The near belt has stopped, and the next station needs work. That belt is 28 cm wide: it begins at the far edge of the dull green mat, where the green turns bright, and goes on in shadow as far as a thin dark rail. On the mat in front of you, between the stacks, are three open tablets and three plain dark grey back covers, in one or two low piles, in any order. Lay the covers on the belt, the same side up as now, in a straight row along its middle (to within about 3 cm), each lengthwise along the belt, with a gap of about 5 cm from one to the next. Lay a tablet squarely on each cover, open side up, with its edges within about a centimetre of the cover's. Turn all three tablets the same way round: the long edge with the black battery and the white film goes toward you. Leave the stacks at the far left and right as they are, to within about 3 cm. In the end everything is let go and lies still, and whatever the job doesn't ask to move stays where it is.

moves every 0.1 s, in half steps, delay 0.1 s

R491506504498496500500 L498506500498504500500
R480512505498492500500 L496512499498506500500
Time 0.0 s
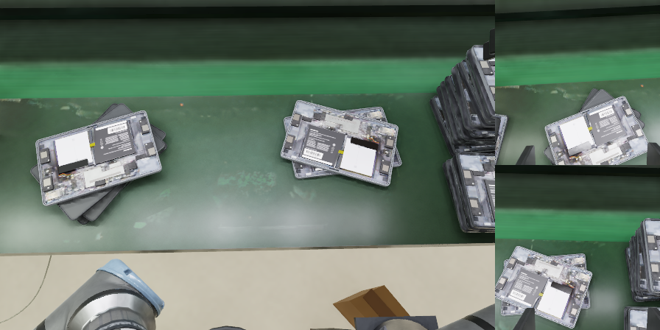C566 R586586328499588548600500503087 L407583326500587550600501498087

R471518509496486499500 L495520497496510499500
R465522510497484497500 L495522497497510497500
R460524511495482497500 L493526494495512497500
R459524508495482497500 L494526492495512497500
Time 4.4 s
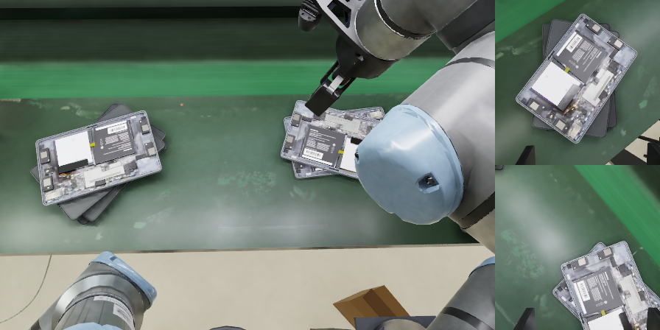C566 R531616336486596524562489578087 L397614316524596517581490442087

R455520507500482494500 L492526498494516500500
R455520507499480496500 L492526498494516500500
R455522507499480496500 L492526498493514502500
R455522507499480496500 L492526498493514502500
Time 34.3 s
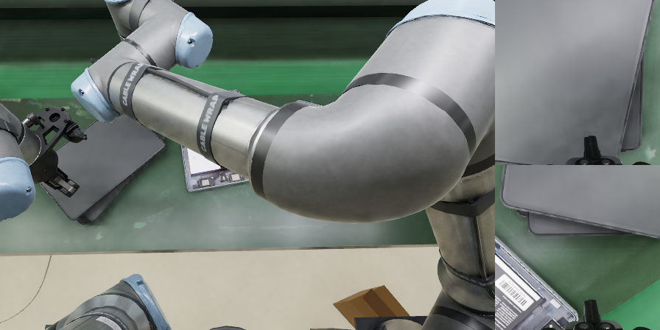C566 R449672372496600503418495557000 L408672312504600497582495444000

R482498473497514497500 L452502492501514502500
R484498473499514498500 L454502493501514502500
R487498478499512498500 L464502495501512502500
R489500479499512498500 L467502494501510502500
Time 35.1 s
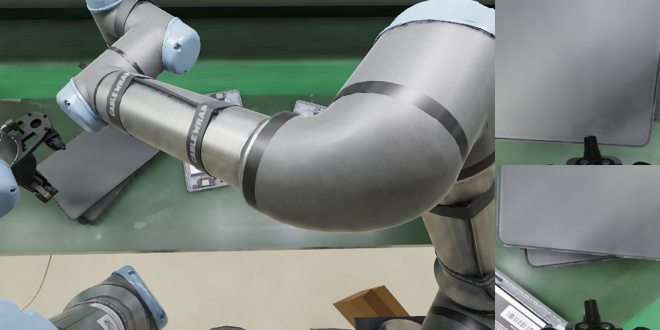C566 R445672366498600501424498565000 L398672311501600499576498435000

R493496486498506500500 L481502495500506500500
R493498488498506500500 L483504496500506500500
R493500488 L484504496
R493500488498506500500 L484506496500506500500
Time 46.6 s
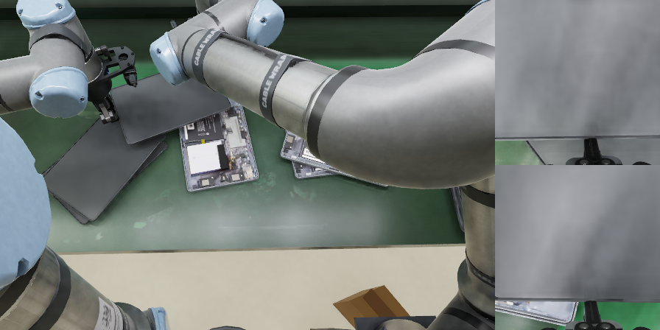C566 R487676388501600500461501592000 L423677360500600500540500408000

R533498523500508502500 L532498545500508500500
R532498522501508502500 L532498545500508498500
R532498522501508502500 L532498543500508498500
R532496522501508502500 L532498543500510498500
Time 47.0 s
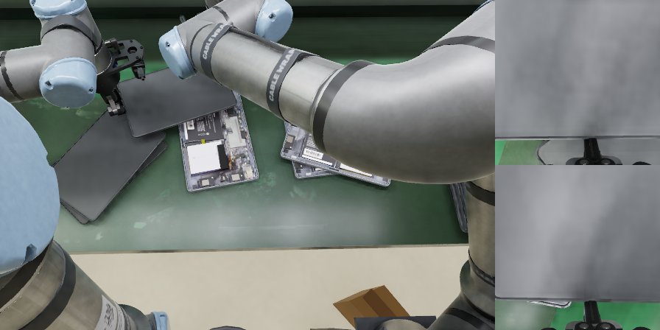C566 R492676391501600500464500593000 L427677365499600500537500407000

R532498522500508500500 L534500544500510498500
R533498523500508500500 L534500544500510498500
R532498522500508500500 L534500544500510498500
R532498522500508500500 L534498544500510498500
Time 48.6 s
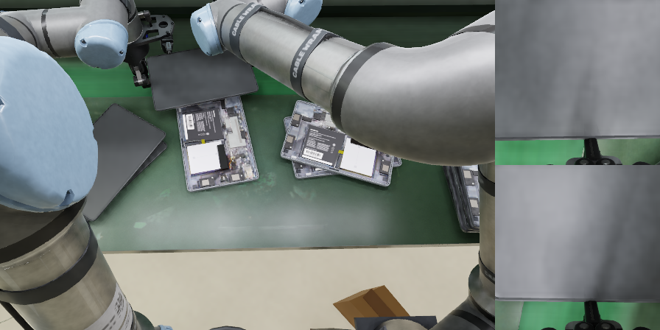C566 R508676401501600500477501597000 L440677385500600500523500403000

R530498522500508502500 L537500542500508498500
R530498522500508502500 L535500542500508500500
R530500522500508502500 L535502542500510500500
R530500522500508500500 L535502542500510500500
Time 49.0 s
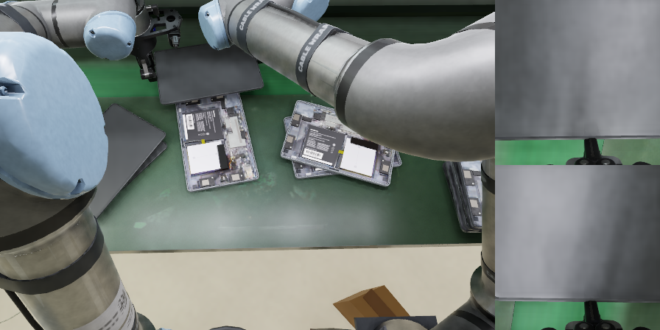C566 R512677403501600500481501598000 L443677390500600500520500402000

R528502521500508500500 L535502542500510500500
R528502521500508500500 L535504542500510498500
R530502522502508500500 L537504542500510498500
R528502521501508502500 L537504540500508498500
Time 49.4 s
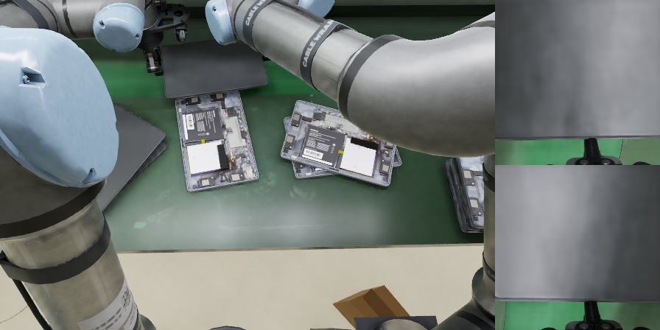C566 R515677406501600499484501599000 L446678394499600500517500401000

R530502522501508502500 L537504540500508498500
R530502522501508502500 L537504540500508498500
R528502521500508502500 L537504540500508498500
R528502521500508502500 L537504540500510498500
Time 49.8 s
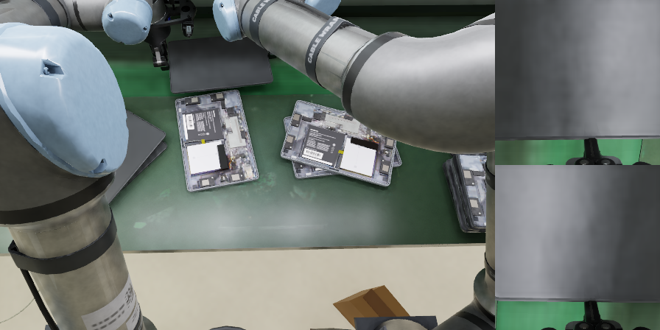C566 R519678408501600500487500599000 L450678399500600500513500401000

R528502521500508502500 L537504542500510500500
R528502521500508500500 L537504540500510500500
R528502521500508500500 L537504540500510500500
R528502521500508500500 L537504540500508500500
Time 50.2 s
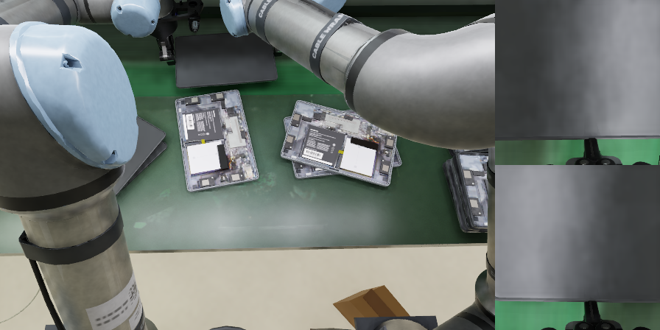C566 R523678411500600500491500600000 L453679404499600500509500400000

R526502521500508500500 L538504538500508498500
R520500517500506502500 L532502531500506498500
R519502515500506502500 L530502528500506498500
R517502515 L529504526500506498500
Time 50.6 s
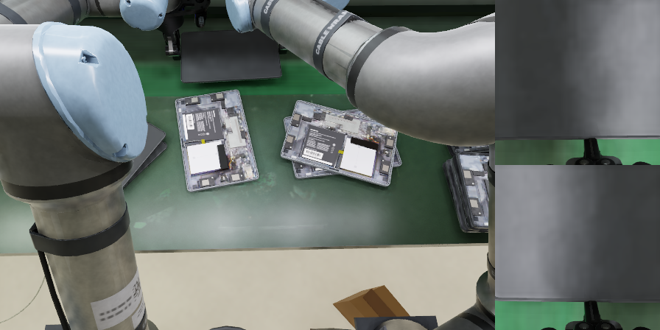C566 R526679413501600500494501600000 L456680408499600500507500400000

R515502514501506502500 L527504525500506498500
R515502514 L527504525500506498500
R514502512 L526504521
R512504511502504500500 L522506518
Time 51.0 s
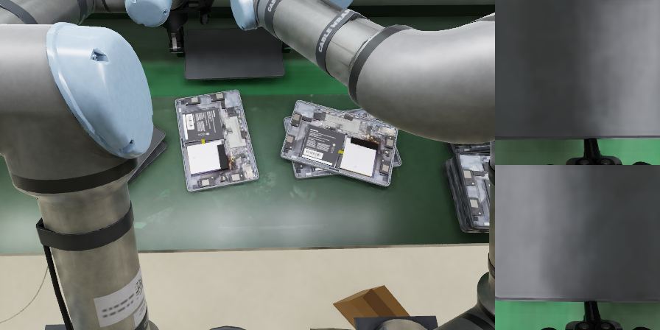C566 R528679414500600500496500600000 L458680411500600500505500400000

R510508511 L521510516500504500500
R508508510 L519512513
R506510508500502502500 L517512513
R504508507 L518512511500504500500
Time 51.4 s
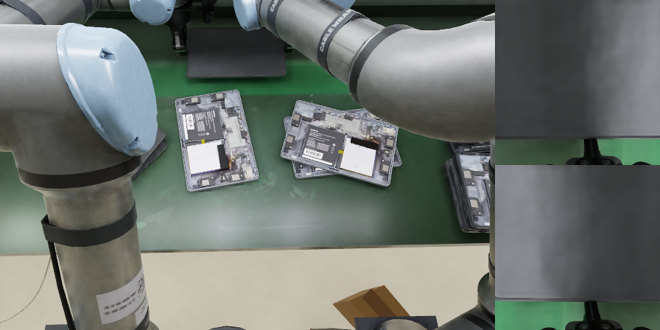C566 R529681415501600500497500600000 L460681413499600500504500400000

R504508507 L516510510
R502508507500502502500 L514510510
R502506507 L515508508
R501504504 L513506505
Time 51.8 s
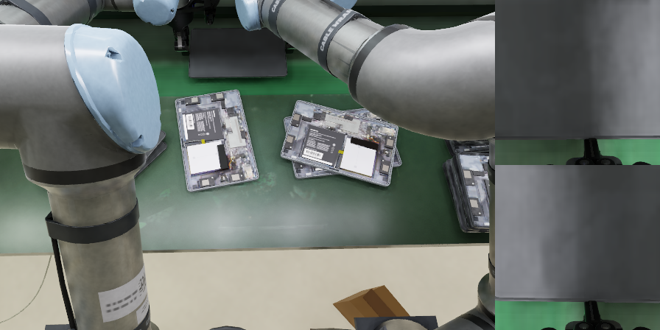C566 R530682416501600499498501600000 L461683414499600500503500400000

R499504504 L512506503
R497504503 L510506502
R497504503 L510506502
R497506503 L510506502
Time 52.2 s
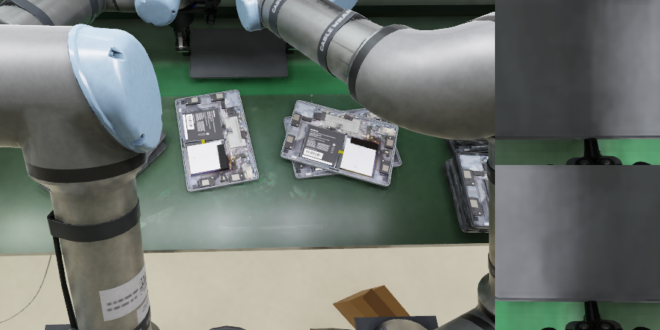C566 R531683416501600499498501600000 L461683415499600500502500400000

R498506501 L510508502
R498506501 L510508502
R498506501 L510508500
R498508500 L510508500
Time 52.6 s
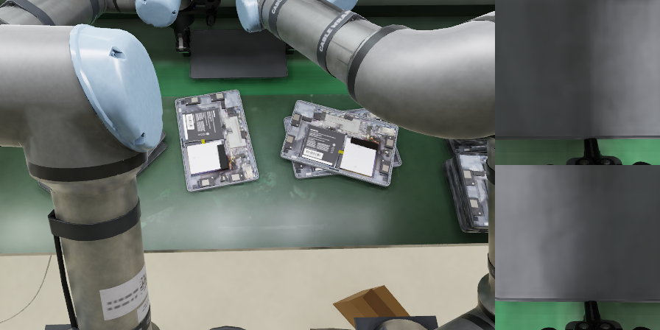C566 R531683416500600500498500600000 L461684415499600500502500400000

R498508500 L510508500
R498508500 L511508499
R498508501 L509510498
R498506501 L509508498
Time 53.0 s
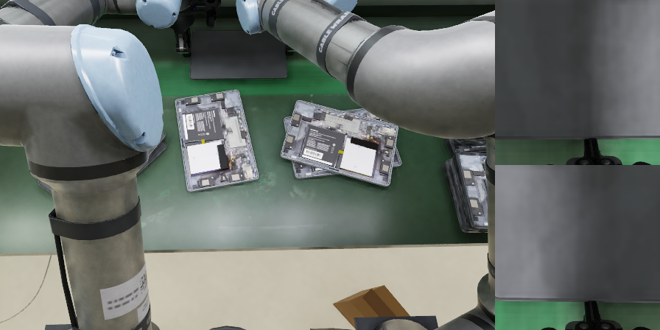C566 R531684416500600500498500600000 L461685415499600500502500400000

R498504501 L509508498
R496502501 L509506498
L509504498
L508502500
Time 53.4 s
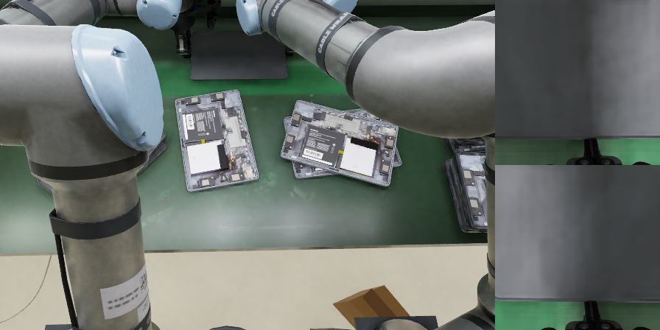C566 R531685416500600499498501600000 L461686415499600500502500400000

L508502500
L508502500
L508500500
L508500500
L508500500
L508500500
L508500500
L508500500
L508500500
R508496500 L498496500
R518494500 L487494501
R518482500 L487482501
R518470500 L487472501
R516458502 L490460500
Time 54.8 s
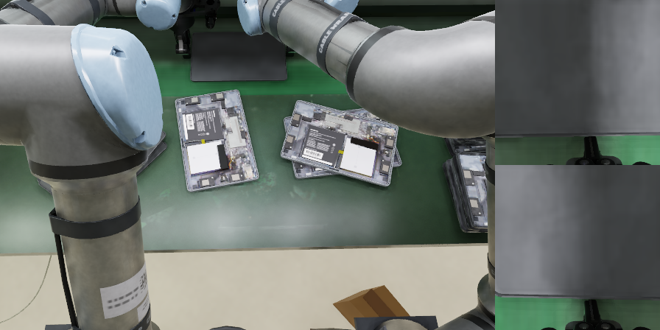C566 R531685416500600499498501600000 L460686415499600500502500400000

R510452500 L496452501
R500456502502498500500 L491456494500498498500
R491462502502494500500 L485462484500494498500
R483470502502490500500 L480470474500492498500
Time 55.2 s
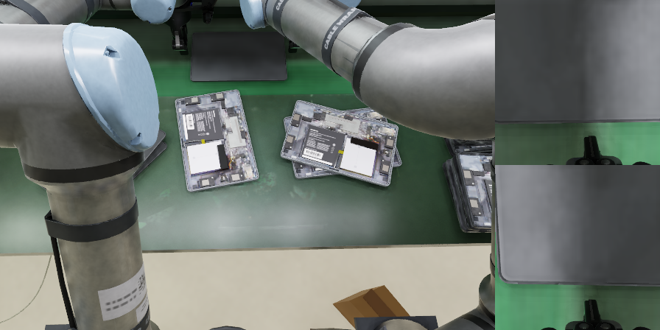C566 R532680416500600499498501600000 L459681414500600500502500400000

R477476500502488500500 L477478467500490500500
R473480499500488500500 L476484465500488500500
R471484499500486500500 L474486465500486500500
R471486499500486500500 L474488463500486500500
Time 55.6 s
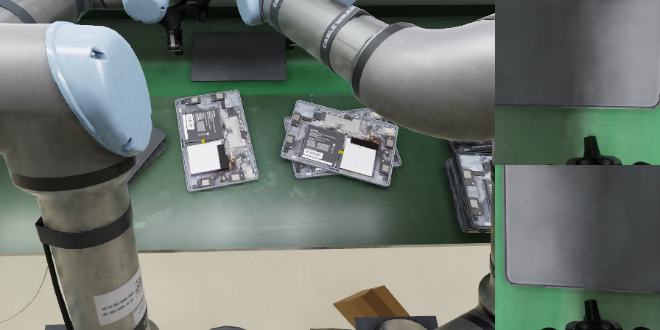C566 R530678416500600499494501600000 L457679411500600499506499400000

R471488499500486500500 L472490462500486500500
R469490499500486500500 L473492460502486500500
R470492497500486500500 L473492460502486500500
R468494496500486500500 L473492460502486500500
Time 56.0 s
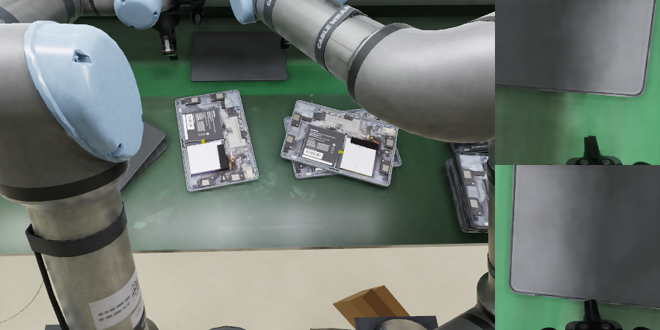C566 R526677415500600499487501599000 L453678406500600499512499401000

R468496496500486500500 L473492460500486500500
R468496496500486500500 L473492460500484500500
R468496496500486500500 L473492460500484500500
R468494496500486500500 L473492460500484500500
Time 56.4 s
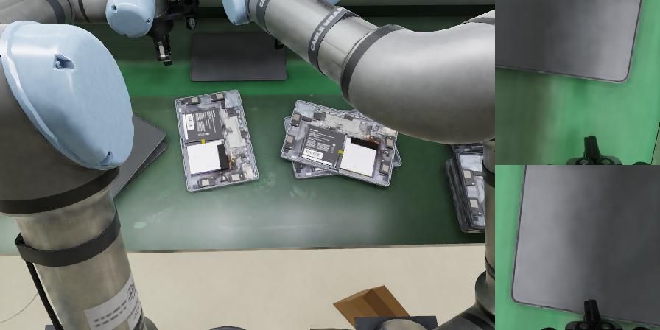C566 R522676415500600499482501598000 L450678401500600499519499402000

R468494496500486500500 L473492460500486500500
R467494494500486500500 L473492460502486500500
R467494494500484500500 L473492458502486500500
R467496494502484500500 L473492458502486500500
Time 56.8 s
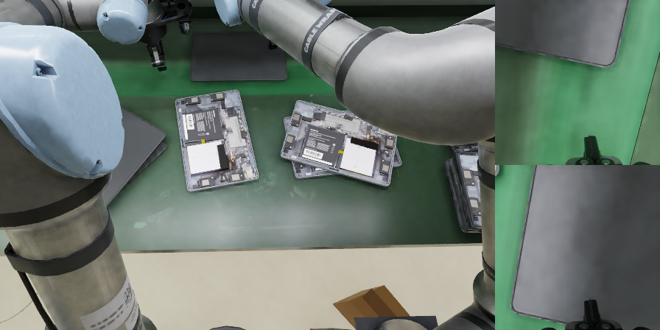C566 R518676414500600499476501597000 L446677396500600499524500403000

R467496494502486500500 L475492459500486500500
R467496494500486500500 L475492459500486500500
R467494494500486500500 L475492459500486500500
R465494493500486500500 L475492459500486500500
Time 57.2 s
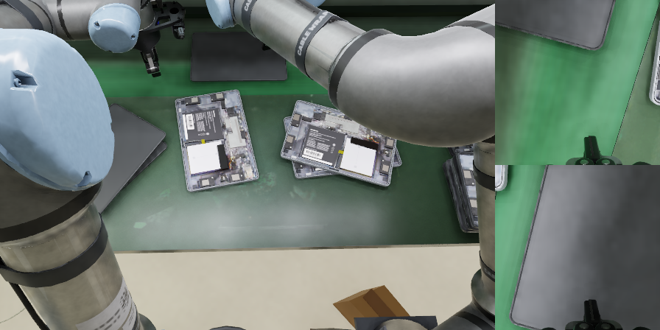C566 R513676413500600500470500595000 L443677391500600499530500405000

R465494493500486500500 L475492459500486500500
R465494493500486500500 L475494459502486500500
R465494491500486500500 L475494459502486500500
R463494491500486500500 L475494459502486500500
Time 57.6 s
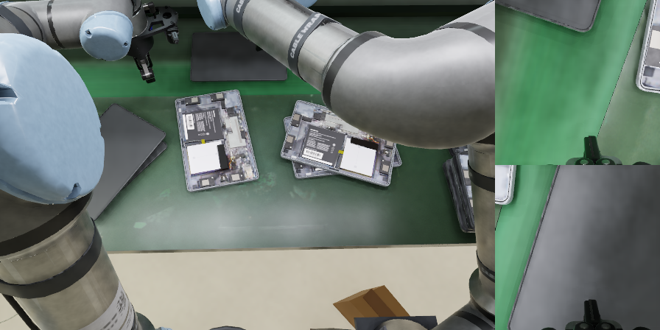C566 R509675412500600500465500594000 L440676386500600499535500406000

R463496491500486500500 L475492459500486500500
R463496491500486500500 L475494459500486500500
R463498491500486500500 L475494459500486500500
R463498491500486500500 L476496457500486500500
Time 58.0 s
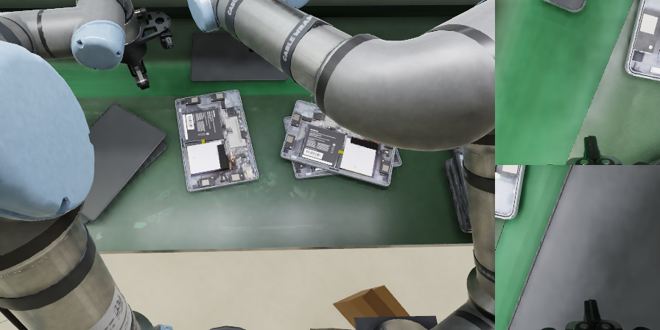C566 R504675411500600500459500591000 L437676381500600499541500409000

R464498489500486500500 L476496457500486500500
R464498489500486500500 L476496457500486500500
R462498488500486500500 L476496457502486500500
R462498488500486500500 L476496457502486500500
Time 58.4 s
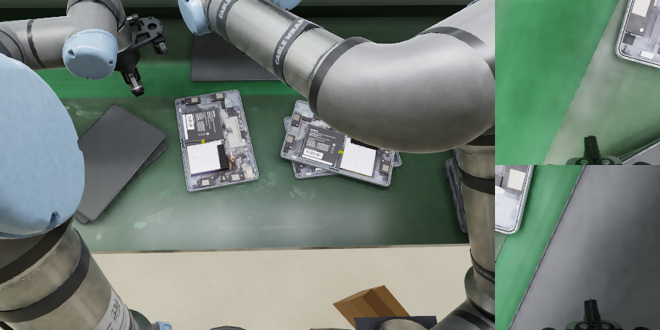C566 R500675409500600499454501589000 L435676375500600499546499411000

R462498488500486500500 L477498459502486500500
R462498486500486500500 L478498457500486500500
R462498486500488500500 L478498457500488500500
R460498486500488500500 L478498457500488500500
